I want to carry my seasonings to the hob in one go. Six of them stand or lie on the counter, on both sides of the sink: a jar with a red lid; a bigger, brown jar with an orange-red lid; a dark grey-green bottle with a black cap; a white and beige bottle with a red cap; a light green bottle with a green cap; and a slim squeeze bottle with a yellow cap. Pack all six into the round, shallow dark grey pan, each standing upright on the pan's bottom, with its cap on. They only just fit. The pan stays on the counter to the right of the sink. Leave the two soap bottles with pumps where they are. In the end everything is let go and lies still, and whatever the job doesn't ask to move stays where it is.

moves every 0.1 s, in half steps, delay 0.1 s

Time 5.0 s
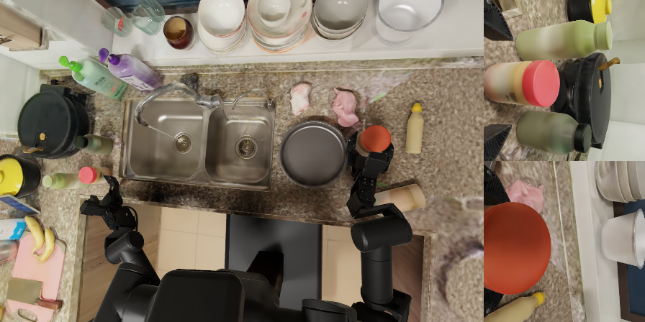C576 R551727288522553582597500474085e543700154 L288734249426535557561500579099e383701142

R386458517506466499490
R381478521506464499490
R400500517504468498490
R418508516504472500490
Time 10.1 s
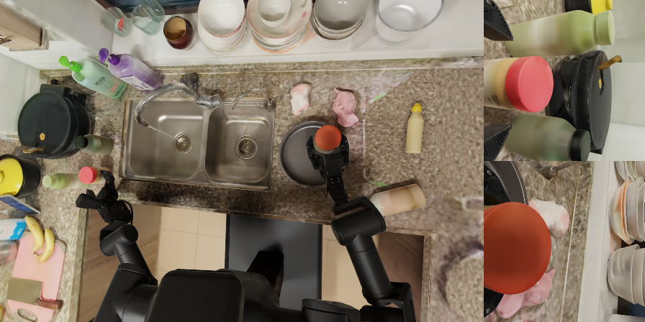C576 R518739292490550586599499513085e548697156 L279737256426534557561500579099e373701147

R500502498498500500514 L469514529500500500487
L478510520500500502487e464492515
R500500498500500500513 L491506511502502500460e468486499
R500492502502500500508 L498506504500502500460
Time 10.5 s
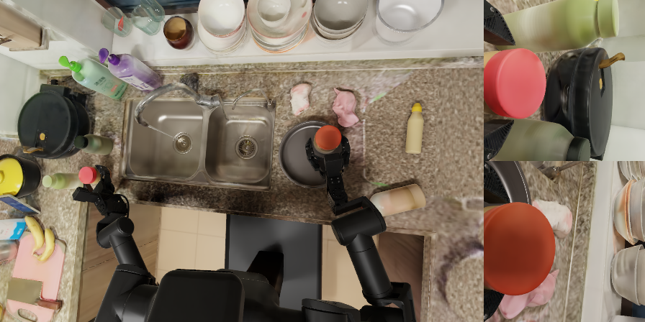C576 R518740292490551585599499513094e548697156 L273739261425534557561500579085e366701153

R500496502 L500504500498500500460
R500494502 L500502500498500500460
R500494502 L502502500500500500460
L502502500500500500460
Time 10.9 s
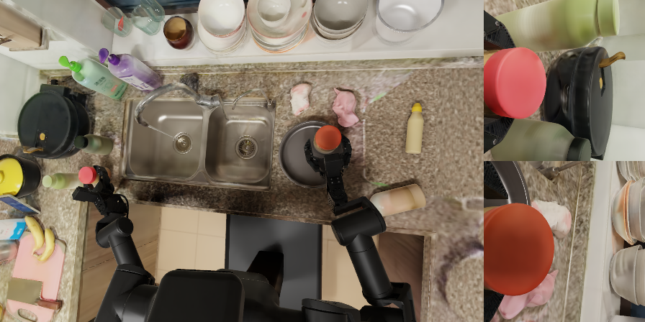C576 R518739292489551585599499513100e548697156 L273739261426534557561500579072e365700152

hold
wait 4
R503494488 L502486500
R504486476 L504468500
R509478451 L524444500500512500490
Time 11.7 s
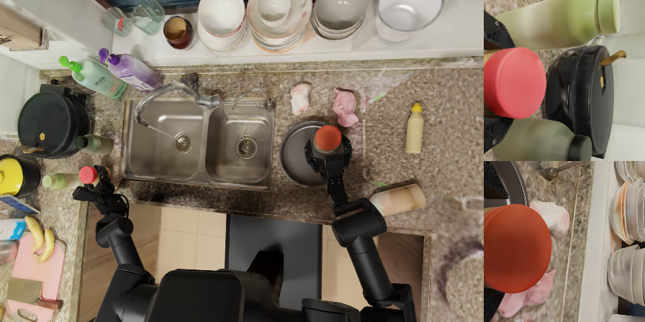C576 R518738291489551586599499513100e549696154 L274739261426535557561500579072e364699151

R515470431498500502500 L544424504502524502490e479458442
R540476419489498505494 L578424505504538504490e483442424
R562484417481496508494 L604434506502548504490
R594492437469498509483 L618452505502548504490
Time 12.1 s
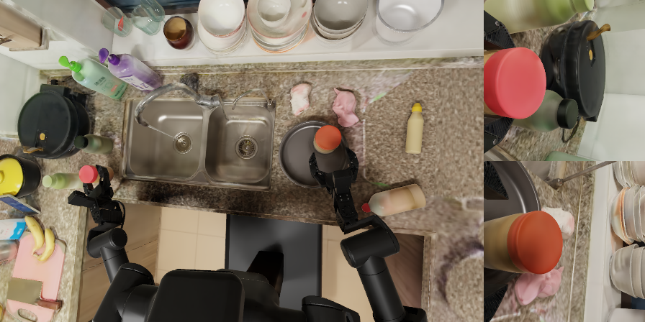C576 R522732277486555583599504515098e553689145 L288728263441535572577499564072e362692141

R611500454459498510486 L622460508502546504490
R623496494462502496482 L628472510500546502490
R621496521465506487488 L629474512502546502490
R616506547472514475491 L631480514502542502490
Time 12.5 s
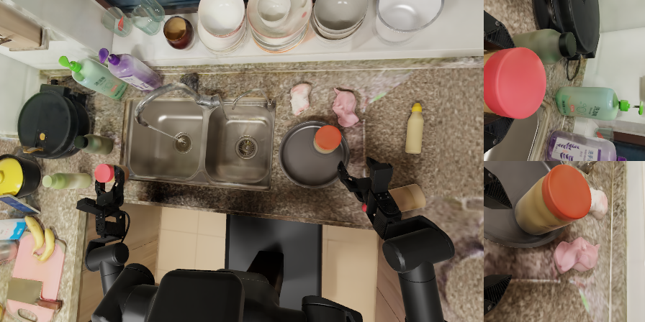C576 R543734268483576563598512513079e563680150 L314722264468535588594499534072e362681129

R621520562479522464495 L633482517502542500490
R604524564473520467500 L635484517502540500490e477468492
R600516568464520475500 L631486516502538502490
R599498578462520478500e499448683 L637488517502538500490
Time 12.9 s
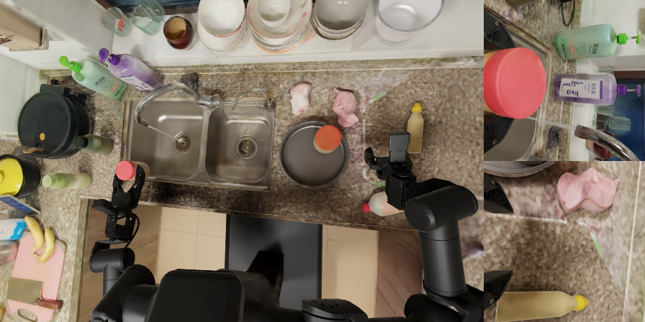C576 R567739278510589545600490498072e570676176 L341720267495535594600500506072e360675126

R591490583460520482500e474438694 L637486517502536500490
R586486570463518482500e457430681 L639486517504536498490
R564480568467514487500e444414667 L639488515502534498490e486516521
R541478554477510492500 L637486513502532498490e488522525
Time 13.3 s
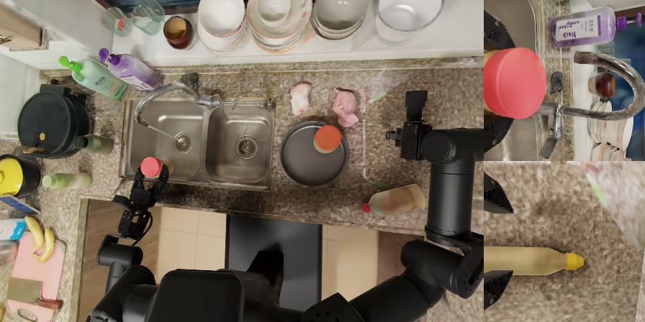C576 R584741290524595517597477490072e565666208 L369720269519535592598499480072e355674128

R532478539483508490500 L637480515504532498490
R516490520490504495500 L637482513504532500490
R501494510 L640482511504532500490
L640478511504532498490
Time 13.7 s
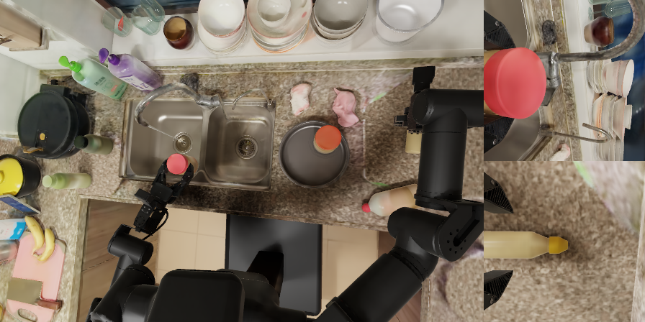C576 R589738296529596506595472488072e556655226 L397720271539536585591499459072e351679136

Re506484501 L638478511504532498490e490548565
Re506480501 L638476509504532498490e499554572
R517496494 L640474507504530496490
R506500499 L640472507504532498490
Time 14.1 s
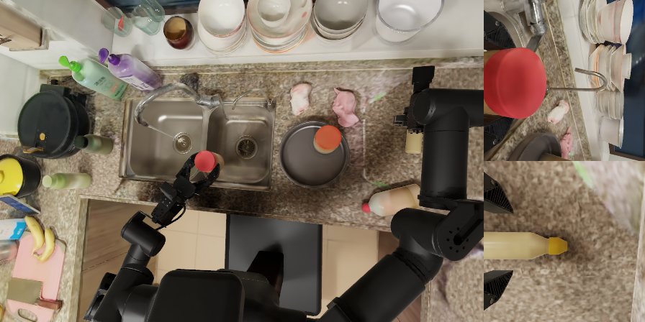C576 R589738296529596506595472488072e557653226 L424718272556536574580499440072e349688150

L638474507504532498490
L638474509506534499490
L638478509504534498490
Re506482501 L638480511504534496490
